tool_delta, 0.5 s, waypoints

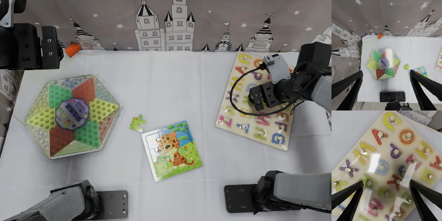R 313 643 303, -10 92 37, 93 -4 35, 98. L -244 370 251, -2 88 47, 100 0 5, 98. Camera 684, 1 94 35, 100 -1 0

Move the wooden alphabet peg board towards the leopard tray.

R490495516505495501501 L500500500500500500500
